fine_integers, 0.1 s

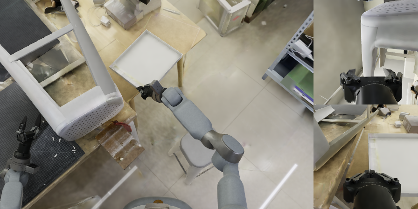R 695 126 8, 47 61 -64, 80 -61 0, 2. L 447 546 223, 82 -30 48, 43 -22 -88, 86. Camera 75 -4 1303, 38 2 -93, 3 -100 -1
69470,12577,777,-22775,-11290,-10745,201,44686,54596,22299,-7395,10054,-17593,8641

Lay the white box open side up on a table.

69490,12593,-1758,-22810,-11442,-10577,0,45829,52937,23304,-6792,10214,-18031,8534
